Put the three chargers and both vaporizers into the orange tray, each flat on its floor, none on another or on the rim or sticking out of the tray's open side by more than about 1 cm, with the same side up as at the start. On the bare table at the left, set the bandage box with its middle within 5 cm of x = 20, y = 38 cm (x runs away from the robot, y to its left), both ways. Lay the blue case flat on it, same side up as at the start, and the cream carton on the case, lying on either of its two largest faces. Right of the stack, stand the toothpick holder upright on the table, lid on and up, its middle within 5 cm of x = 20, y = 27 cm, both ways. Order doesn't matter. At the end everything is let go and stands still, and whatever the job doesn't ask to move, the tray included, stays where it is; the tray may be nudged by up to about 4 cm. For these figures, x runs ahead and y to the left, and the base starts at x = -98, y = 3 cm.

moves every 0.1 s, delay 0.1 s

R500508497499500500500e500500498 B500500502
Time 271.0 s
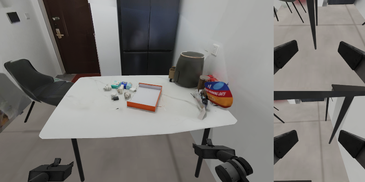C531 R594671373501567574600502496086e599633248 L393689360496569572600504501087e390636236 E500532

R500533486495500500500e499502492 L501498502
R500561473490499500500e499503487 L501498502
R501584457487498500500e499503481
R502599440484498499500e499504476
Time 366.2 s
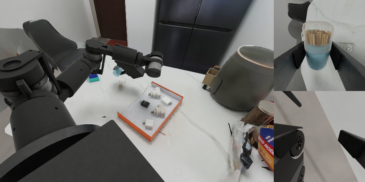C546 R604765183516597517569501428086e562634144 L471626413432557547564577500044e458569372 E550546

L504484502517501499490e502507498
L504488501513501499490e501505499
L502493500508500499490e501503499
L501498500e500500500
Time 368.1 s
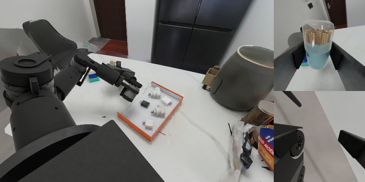C546 R604765183516597517569501428086e562634144 L458629429447521582580546539044e438583371 E550546

L484512506513513491490e465507494
L486512501511514490490e465505493
L489512497508514490490e466502492
L491512492505514490490e468500492
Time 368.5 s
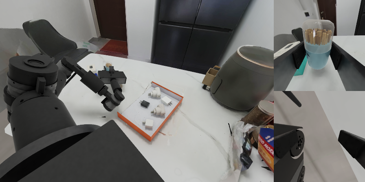C546 R604765183516597517569501428086e562634144 L452634430467511594592525529044e424586368 E550546

L492511489504514490490e470497492
L494510487502513491490e473495492
L495509486500512492490e476494493
L496508486499510492490e480493494
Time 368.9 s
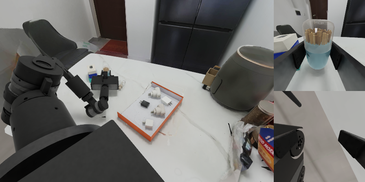C546 R604765183516597517569501428086e562634144 L450639426489510599599509510044e412585365 E550546

L497506487499508494490e485494495
L498504490499506496490e489495496
L499502495499504498490e493497498
Le497498499
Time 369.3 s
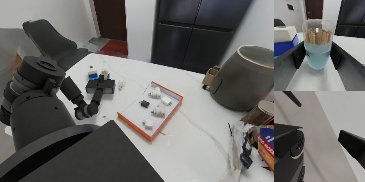C546 R604765183516597517569501428086e562634144 L449641421500512599600501500044e406583363 E550546

hold
hold
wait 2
L500506500
L500512500
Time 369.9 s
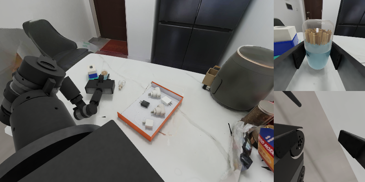C546 R604765183516597517569501428086e562634144 L449642420502512599600500498044e406583362 E550546

L501509499
L500506499
L500506500
L500503500500500500517
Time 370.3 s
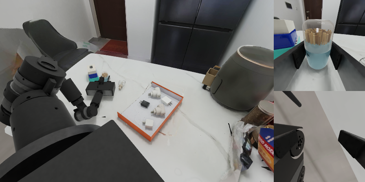C546 R604765183516597517569501428086e562634144 L449646420502512599600500498044e407585362 E550546

L500501500500500500517e496503497
L500500500500500500505e496502497
hold
hold
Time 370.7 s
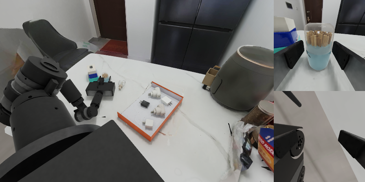C546 R604765183516597517569501428086e562634144 L448646420502512599600500498060e407586362 E550546

hold
L500483500
L500465500
L499459501
